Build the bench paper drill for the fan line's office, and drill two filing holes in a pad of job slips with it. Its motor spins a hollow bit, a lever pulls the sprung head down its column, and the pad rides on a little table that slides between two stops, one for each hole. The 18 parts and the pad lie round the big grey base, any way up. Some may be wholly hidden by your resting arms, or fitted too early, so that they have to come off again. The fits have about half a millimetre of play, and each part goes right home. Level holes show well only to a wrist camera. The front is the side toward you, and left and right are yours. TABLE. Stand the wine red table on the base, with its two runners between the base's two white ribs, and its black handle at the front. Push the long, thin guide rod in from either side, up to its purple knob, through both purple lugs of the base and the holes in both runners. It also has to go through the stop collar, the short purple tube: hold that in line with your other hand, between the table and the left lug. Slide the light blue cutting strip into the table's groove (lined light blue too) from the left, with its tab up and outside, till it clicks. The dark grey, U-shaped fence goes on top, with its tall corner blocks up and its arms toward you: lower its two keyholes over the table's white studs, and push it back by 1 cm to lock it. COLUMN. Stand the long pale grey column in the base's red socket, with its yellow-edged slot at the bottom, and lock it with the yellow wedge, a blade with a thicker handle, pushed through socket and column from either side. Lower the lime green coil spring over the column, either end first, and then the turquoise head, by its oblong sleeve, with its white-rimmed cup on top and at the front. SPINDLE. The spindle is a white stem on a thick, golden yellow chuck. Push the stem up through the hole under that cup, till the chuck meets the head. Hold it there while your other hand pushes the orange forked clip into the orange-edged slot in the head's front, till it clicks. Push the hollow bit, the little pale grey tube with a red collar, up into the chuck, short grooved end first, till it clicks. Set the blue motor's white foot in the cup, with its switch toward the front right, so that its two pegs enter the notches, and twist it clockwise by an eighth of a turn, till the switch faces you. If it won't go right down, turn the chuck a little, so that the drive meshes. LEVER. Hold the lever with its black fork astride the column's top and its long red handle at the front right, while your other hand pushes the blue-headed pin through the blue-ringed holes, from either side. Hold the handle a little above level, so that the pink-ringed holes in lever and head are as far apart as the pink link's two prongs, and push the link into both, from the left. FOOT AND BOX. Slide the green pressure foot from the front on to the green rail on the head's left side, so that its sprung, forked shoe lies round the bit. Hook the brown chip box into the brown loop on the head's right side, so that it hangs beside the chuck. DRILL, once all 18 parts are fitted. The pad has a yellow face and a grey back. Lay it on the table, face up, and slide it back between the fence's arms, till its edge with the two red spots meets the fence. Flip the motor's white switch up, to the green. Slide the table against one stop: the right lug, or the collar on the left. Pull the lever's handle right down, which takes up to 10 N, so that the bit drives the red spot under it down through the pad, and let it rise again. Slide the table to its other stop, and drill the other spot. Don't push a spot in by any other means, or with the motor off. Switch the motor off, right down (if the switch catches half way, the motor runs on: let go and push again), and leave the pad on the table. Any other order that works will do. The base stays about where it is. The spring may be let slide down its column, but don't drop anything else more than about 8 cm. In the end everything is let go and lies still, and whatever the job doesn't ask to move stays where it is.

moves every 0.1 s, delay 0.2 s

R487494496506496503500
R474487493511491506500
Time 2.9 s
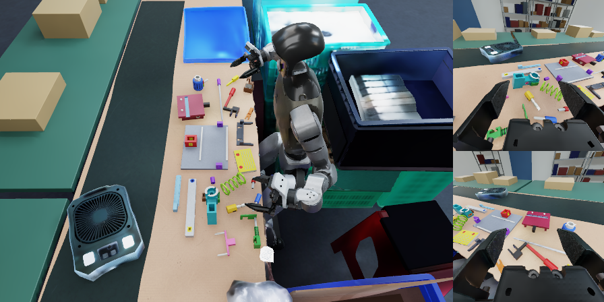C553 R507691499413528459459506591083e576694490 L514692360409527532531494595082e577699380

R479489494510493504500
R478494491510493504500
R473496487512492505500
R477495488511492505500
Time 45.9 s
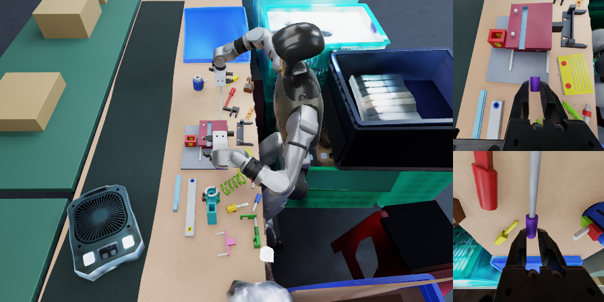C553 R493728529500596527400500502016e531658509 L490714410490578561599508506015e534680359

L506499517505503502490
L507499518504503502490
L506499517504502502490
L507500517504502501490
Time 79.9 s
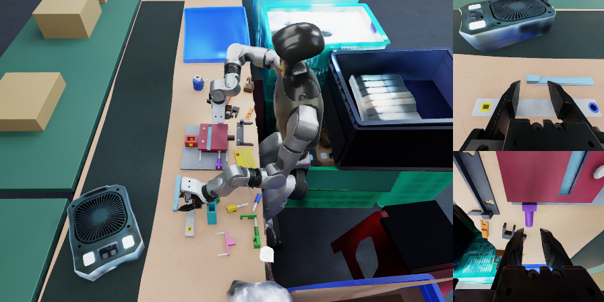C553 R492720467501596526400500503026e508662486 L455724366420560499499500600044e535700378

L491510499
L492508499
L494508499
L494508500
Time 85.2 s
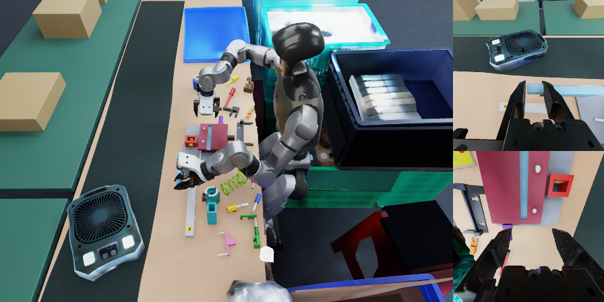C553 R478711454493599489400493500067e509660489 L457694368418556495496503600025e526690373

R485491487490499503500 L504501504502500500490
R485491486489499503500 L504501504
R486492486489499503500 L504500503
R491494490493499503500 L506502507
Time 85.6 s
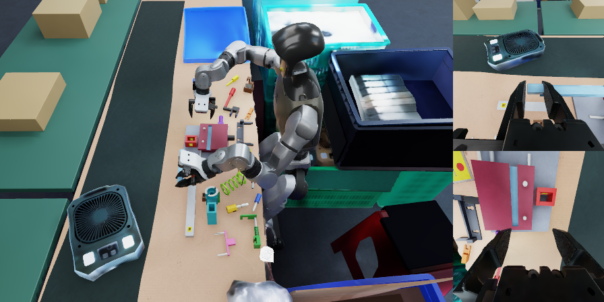C553 R473709450490597478401490501068e509661489 L458694370418557496496502600025e527690371

R495495494496499502500 L509504509
R498496496 L511505512
R499497497 L508503511
R499497497 L507505510
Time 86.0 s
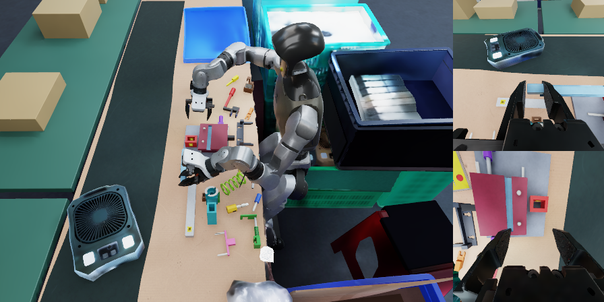C553 R471708448488596473401488501068e509662489 L461695372418557495496502600025e529691371

R499497497 L507508509
R499498498 L509511510501501499490e512507499
R499498498 L509510509e513506496
L509510512501502500490
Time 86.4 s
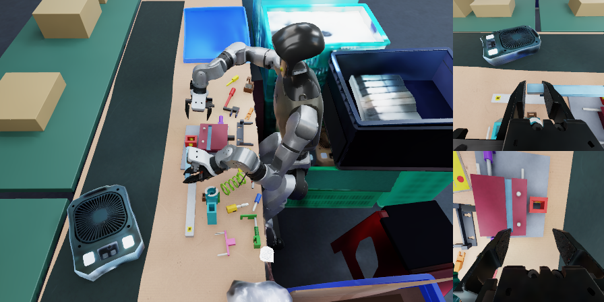C553 R471708448488595472401488501068e509662489 L464698375418557495496502600025e532694372

L508509513
L508509512501502500490
L506507509e511502495
L506509508e513500492
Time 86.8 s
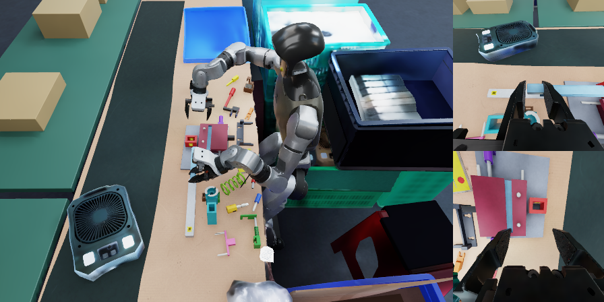C553 R471708448488595472401488501068e509662489 L467701379418557497498502600025e536696371

L506512509502501499490
L506513511
L506512508
L506512507501500500490e513502497
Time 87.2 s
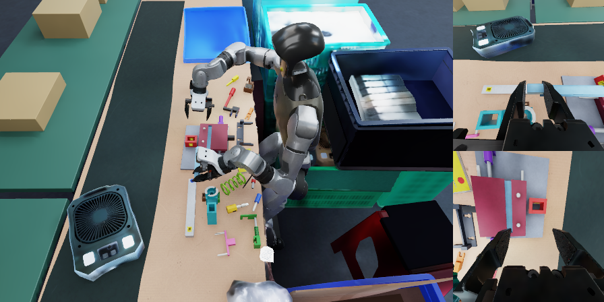C553 R471708448488595472401487501068e509662489 L470705382419558499500502600025e541697369

L506512506e512501496
L506511506501500499490
L505510506
L503507503
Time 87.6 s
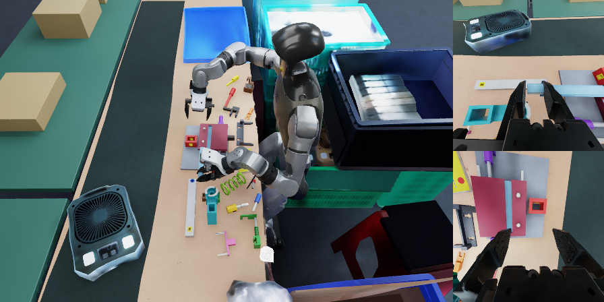C553 R471708448488595472401487501068e509662489 L472709385419559501502501600025e544698369

L502508502500500500490
L502508501
L502509500
L501508499
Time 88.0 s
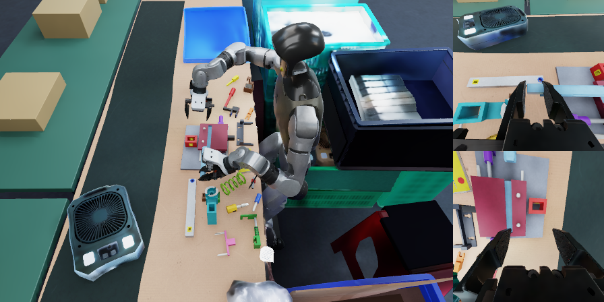C553 R471708448488595472401487501068e509662489 L474712387420559502503500600025e546698369

L501508500
L501507500
L501506500
L501506500
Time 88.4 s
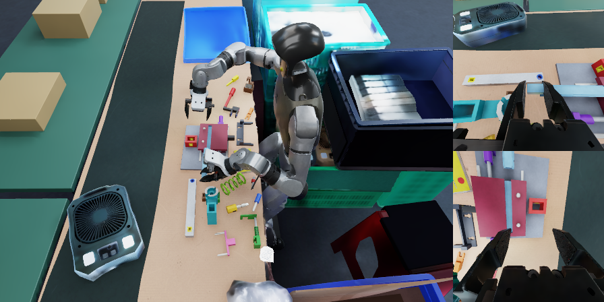C553 R471708448488595472401487501068e509662489 L474714387419559502503501600025e548699369

L501507499
L501506499
L501506499
L501507499500499499490
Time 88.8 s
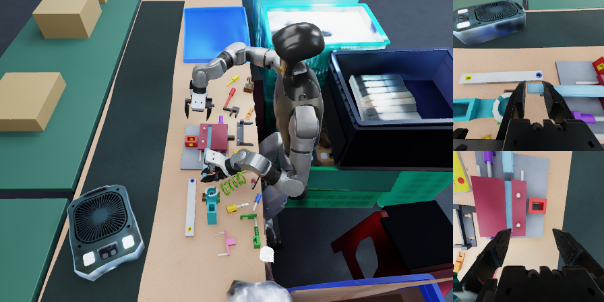C553 R471708448488595472401487501068e509662489 L475716388419559502503501600025e550699370

L501507499
L502508499
L502508498
L501508499
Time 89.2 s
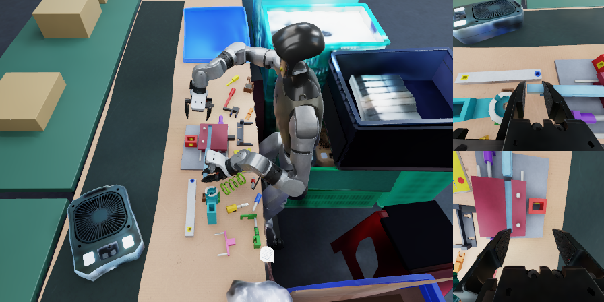C553 R471708448488595472401487501068e509662489 L475718389420559503504501600025e550700370

L501506498
L500505497
L500503497
L500503497
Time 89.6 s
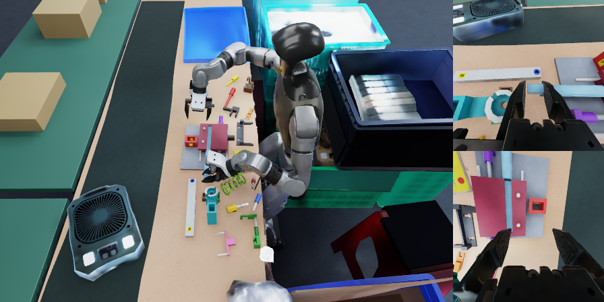C553 R471708448488595472401487501068e509662489 L476719389420559503504501600025e551700370

L500503497
L500503497
L500502497
L500501498
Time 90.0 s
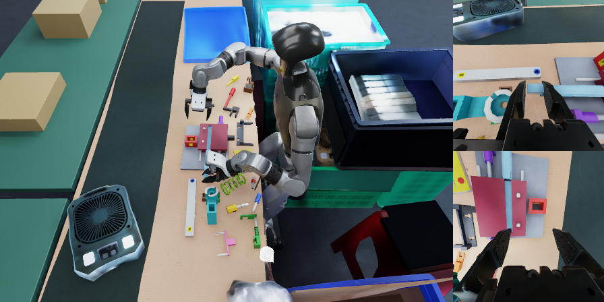C553 R471708448488595472401487501068e509662489 L475719389420559502503501600025e551700371

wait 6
L501501499
hold
hold
hold
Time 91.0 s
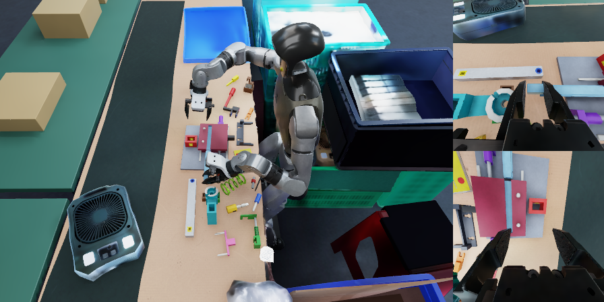C553 R471708448488595472401487501068e509662489 L476720388420560501502501600025e552700371

hold
hold
L499500500501500500490
L499500500502500500490
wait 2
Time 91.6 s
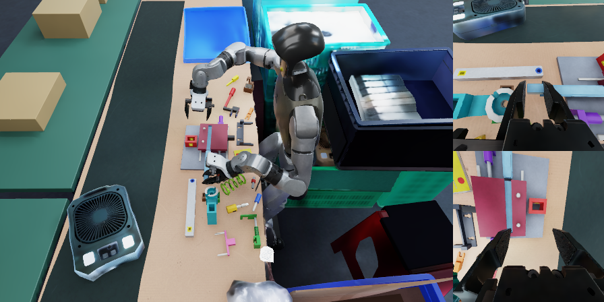C553 R471708448488595472401487501068e509662489 L476720388420560502502500600025e552700371

hold
hold
L501501500
hold
L501501503
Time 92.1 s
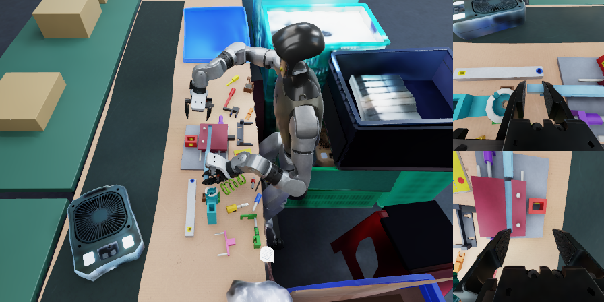C553 R471708448488595472401487501068e509662489 L475720388420560502502500600025e552700371

L501501506
L501501510
L500500511
L500498509
